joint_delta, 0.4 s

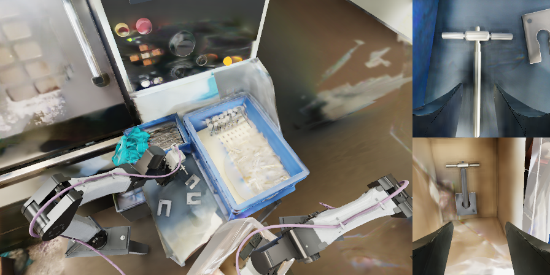R joints 111 69 46 -40 -3 -20, -88 -158 195, -21 41 -89, 76 63 12, 64. L joints -45 92 40 0 9 10, 235 136 118, 33 -55 -77, -85 -53 1, 37. Camera -96 4 1068, 46 -2 -89, -6 -100 0

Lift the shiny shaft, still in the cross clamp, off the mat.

R505453586429561453495 L499507499497500510499
